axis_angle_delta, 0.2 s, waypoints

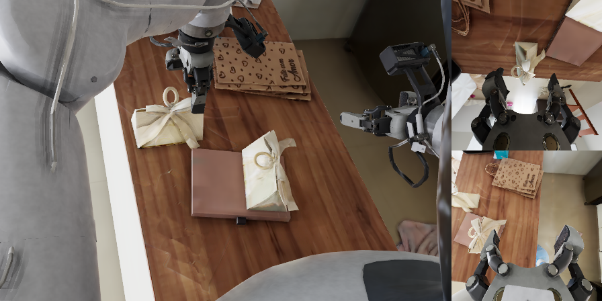R 456 -233 165, 76 18 -63, 23 -97 1, 117. L 535 71 121, 3 -3 -100, -98 -22 -2, 86. Camera -1 194 704, 55 -23 -80, -14 -97 19

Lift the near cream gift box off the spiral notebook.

right position: 0.2 0.5 -0.2; rotation: -0.39 0.38 0.84 5.8; gripper: 11.6
left position: -1.3 2.7 0.6; rotation: -0.42 -0.26 0.87 5.0; gripper: 8.6
